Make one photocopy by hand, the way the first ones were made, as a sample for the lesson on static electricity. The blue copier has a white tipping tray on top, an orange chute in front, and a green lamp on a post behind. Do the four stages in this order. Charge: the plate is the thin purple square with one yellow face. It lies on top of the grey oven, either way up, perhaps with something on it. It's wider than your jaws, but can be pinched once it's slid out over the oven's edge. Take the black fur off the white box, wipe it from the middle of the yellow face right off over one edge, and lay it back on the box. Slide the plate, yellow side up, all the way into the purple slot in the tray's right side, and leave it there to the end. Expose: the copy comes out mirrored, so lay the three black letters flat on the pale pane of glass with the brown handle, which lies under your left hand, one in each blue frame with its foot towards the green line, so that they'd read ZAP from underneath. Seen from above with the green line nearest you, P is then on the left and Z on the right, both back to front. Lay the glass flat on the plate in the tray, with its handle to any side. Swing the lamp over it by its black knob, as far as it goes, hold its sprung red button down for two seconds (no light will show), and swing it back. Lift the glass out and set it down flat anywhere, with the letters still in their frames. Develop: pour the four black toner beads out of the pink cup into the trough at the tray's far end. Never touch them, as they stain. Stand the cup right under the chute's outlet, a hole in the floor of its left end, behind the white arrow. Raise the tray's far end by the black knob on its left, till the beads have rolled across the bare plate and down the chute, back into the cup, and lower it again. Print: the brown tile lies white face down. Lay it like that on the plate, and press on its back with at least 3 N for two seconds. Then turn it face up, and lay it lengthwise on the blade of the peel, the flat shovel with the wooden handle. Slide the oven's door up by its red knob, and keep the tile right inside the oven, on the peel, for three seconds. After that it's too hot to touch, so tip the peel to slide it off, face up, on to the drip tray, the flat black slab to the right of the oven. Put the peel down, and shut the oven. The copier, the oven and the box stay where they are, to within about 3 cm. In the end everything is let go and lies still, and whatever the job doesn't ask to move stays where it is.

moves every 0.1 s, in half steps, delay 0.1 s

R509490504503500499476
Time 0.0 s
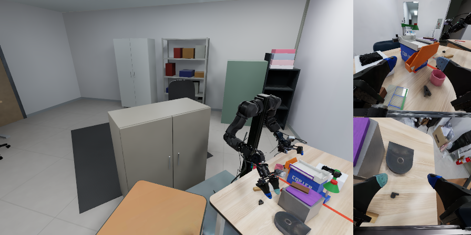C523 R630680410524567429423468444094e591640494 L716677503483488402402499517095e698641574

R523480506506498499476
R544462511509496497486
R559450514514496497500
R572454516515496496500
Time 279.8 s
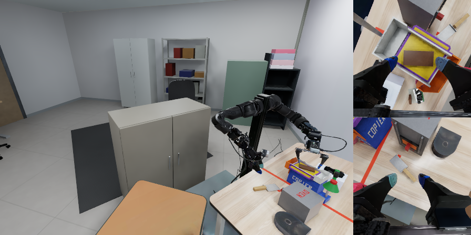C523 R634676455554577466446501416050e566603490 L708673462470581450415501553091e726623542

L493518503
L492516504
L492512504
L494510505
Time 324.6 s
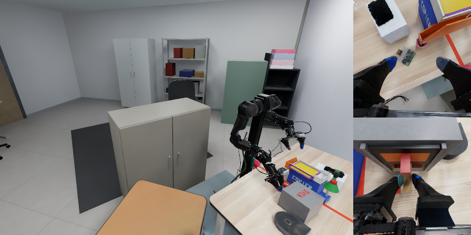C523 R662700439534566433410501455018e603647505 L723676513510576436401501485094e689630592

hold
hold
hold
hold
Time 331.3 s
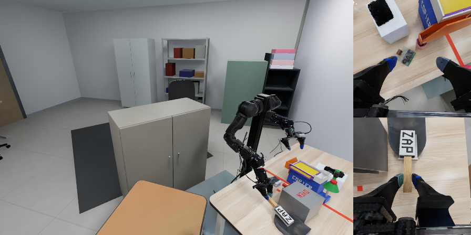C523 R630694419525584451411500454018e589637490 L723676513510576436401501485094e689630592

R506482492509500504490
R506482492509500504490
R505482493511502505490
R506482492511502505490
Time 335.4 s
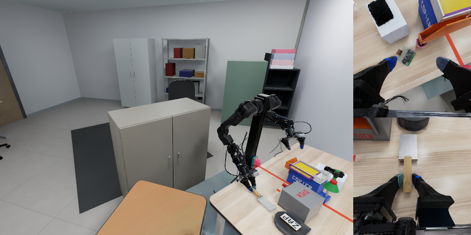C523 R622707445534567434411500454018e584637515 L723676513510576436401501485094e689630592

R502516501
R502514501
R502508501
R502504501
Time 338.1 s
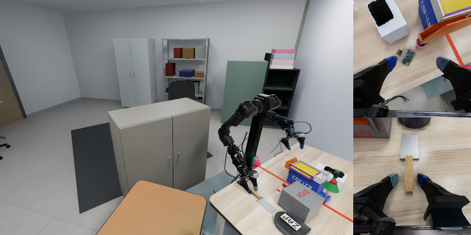C523 R623709445536566434412501453043e584637514 L723676513510576436401501485094e689630592

R497458501
R528440498
R560430498
R578438500
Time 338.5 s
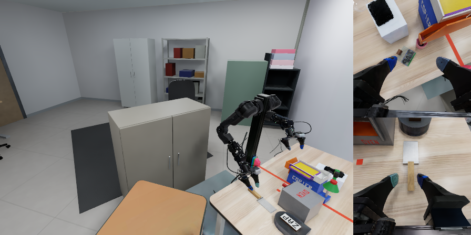C523 R628699444534567434411499454043e583636516 L723676513510576436401501485094e689630592

R575456504498500496500
R572464501
R551470496
R550472498496500495500
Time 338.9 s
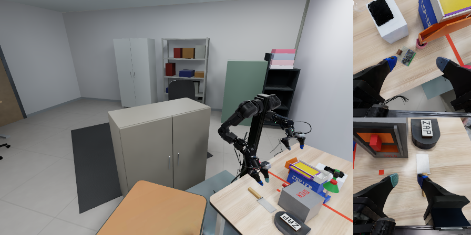C523 R641692445535566433411500454043e586638516 L723676513510576436401501485094e689630592

R553472500
R562468502
R550470498
R530482499
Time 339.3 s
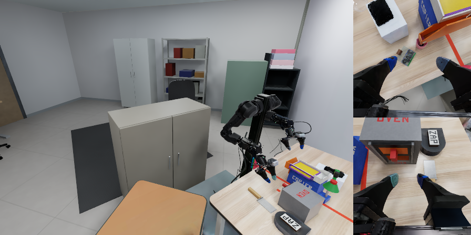C523 R650687446535565433411500454043e590641514 L723676513510576436401501485094e689630592

R525490495
R525494493
R527494492e528512502
R519498494e524510507
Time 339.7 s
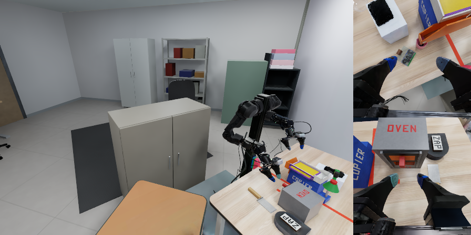C523 R655685445535565432411501454043e594643513 L723676513510576436401501485094e689630592

R515500496
R513498492
R515498493
R516498494498500499500
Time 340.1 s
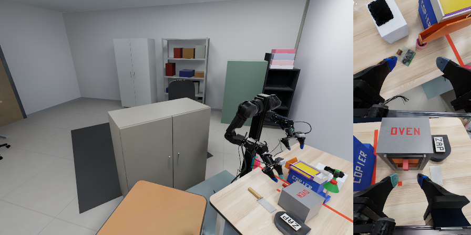C523 R658685444535565432411501454043e597644513 L723676513510576436401501485094e689630592

R512498496
R506500499
hold
hold
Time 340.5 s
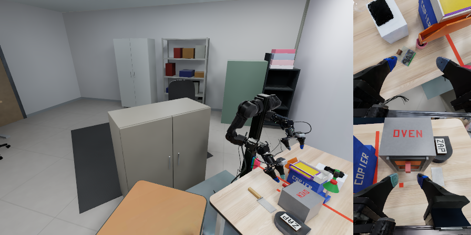C523 R659685444536564432411501454043e599645513 L723676513510576436401501485094e689630592

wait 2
R503502495500502500492
R505506489500502500492
R507512486500500500495
R507514486
R506512487
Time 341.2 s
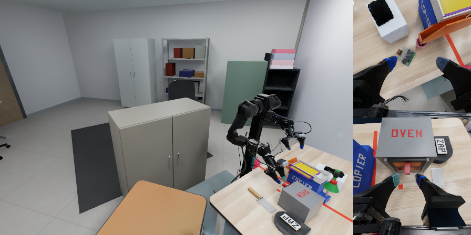C523 R660687441534565432411500455036e601646511 L723676513510576436401501485094e689630592

R506510487
R506510487
R505510489
R505510489
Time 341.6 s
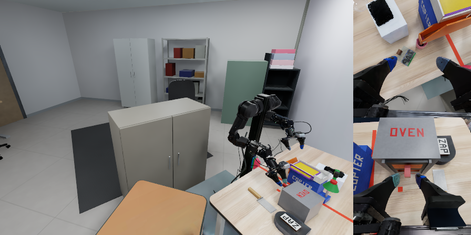C523 R662689439535565432411500455036e602646510 L723676513510576436401501485094e689630592

R504508491
R502502494
hold
hold
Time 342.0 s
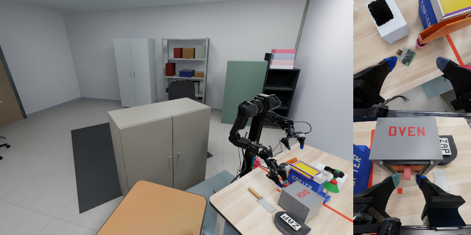C523 R662690438535565432411500455036e603647509 L723676513510576436401501485094e689630592

hold
R501498498498500499494
R501500498498500499494
R500500500500500500488
R499502502500500500488
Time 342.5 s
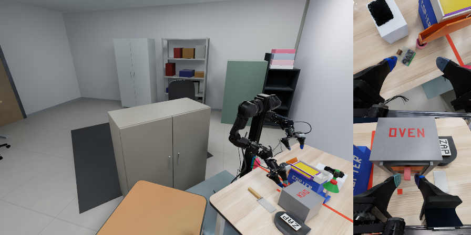C523 R662690438535564432411501455027e603647509 L723676513510576436401501485094e689630592

R500500500500500500488
R500500500500500500488
R500500500500500500490
R500500500500500500492
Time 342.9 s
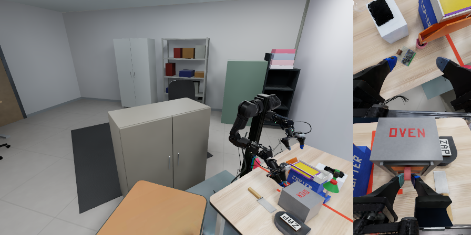C523 R662690438535564432411501455014e603647509 L723676513510576436401501485094e689630592

R500500500500500500495
R500500500500500500495
R498500499500500500504
hold
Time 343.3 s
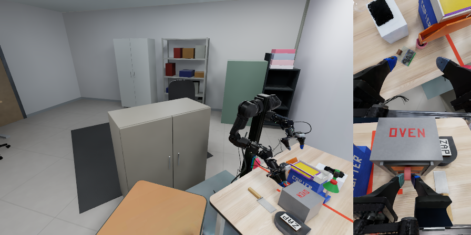C523 R662690438535564432411501455014e604647509 L723676513510576436401501485094e689630592

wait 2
R499506502
R499510502
R497520501
R499528502
R499532502
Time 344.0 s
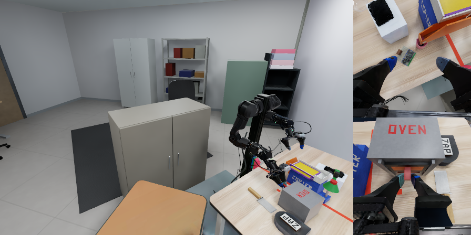C523 R662693438536564431411500454014e604647509 L723676513510576436401501485094e689630592

R499530502
R497526501
R499516502
R497514501
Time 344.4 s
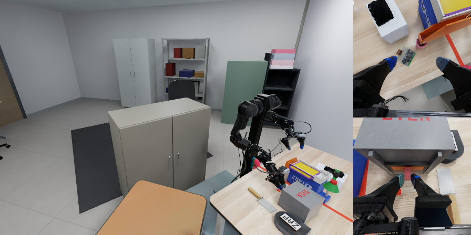C523 R662698438536564431411500454014e605647508 L723676513510576436401501485094e689630592

R500516500e496500488
R497518501e497500486
R499518502
R499516502
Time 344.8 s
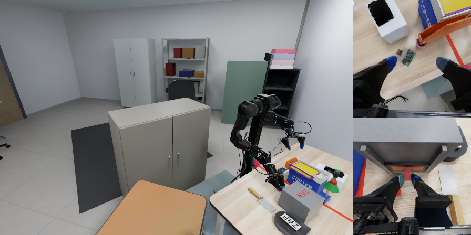C523 R662700438536564432411501454014e605647507 L723676513510576436401501485094e689630592

R499512502
R499508502
R497506501
R497506501
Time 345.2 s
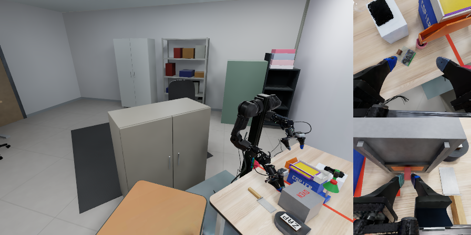C523 R662701438536563431411501454014e606647507 L723676513510576436401501485094e689630592

R497506501
R497506501
R497506501
R497506501
R497506501
R497506501
R497506501
R497506501
R497506501
R497506501502502501530
R497506501502502501530
R499502502502500501520
hold
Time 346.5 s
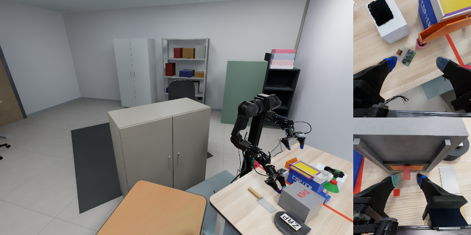C523 R662702438535564432411501455043e606647507 L723676513510576436401501485094e689630592

hold
hold
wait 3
R498494506
R494488513
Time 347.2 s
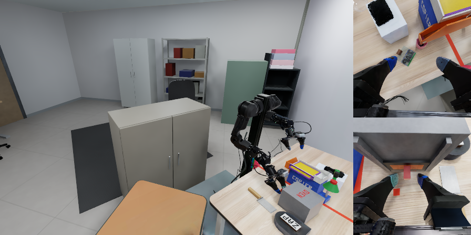C523 R662701438535564431411501455043e605647508 L723676513510576436401501485094e689630592

R483476527
R474470538501498503500
R459458538504482505500
R444450535507468507500
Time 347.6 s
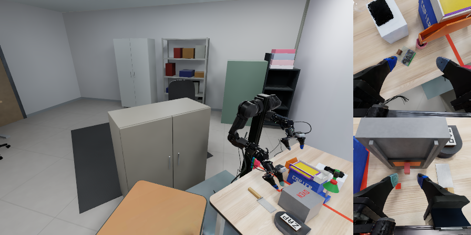C523 R658695444538566435413501451043e597644510 L723676513510576436401501485094e689630592

R432446528506464509500
R435448528507464507500
R436450529507464507500
R436450526506464509500
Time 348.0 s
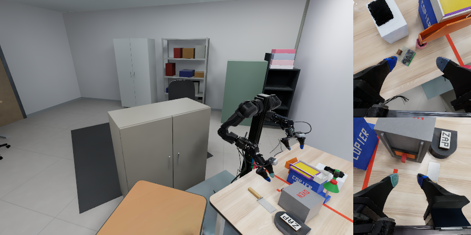C523 R645685450549571450428501431043e579632509 L723676513510576436401501485094e689630592

R435452528508462510500
R435452528508462510500
R460472516504478508500
R487492505501494503500
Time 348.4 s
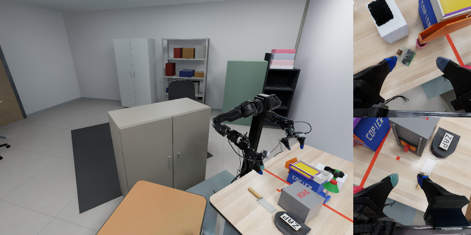C523 R633676454554576465446500416043e567617506 L723676513510576436401501485094e689630592

R499502504
R498504506
R499502504
R499502504
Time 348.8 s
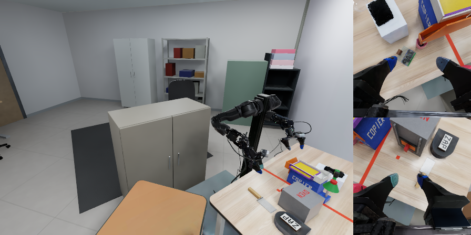C523 R633676454555576465446500416043e567616506 L723676513510576436401501485094e689630592

R498502503
R498502503
R499502504
R499504504
R499502504
hold
hold
R498502503
R498502503
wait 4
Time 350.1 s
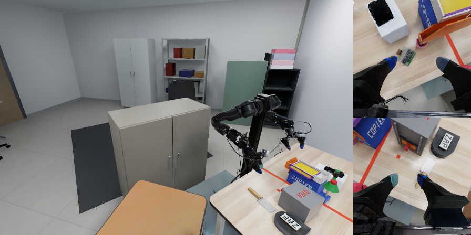C523 R633676455555576465446501416043e567616506 L723676513510576436401501485094e689630592

hold
hold
hold
hold
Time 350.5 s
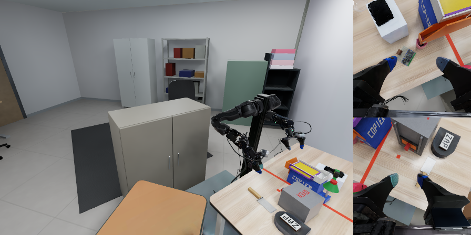C523 R633676455555576465446501416043e566616506 L723676513510576436401501485094e689630592

hold
hold
hold
hold
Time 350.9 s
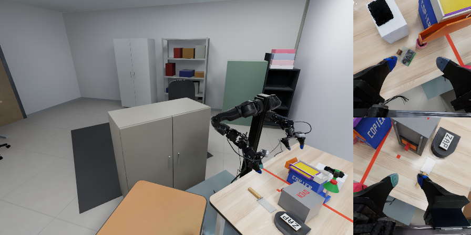C523 R633676455555576465446501416043e566616506 L723676513510576436401501485094e689630592

done
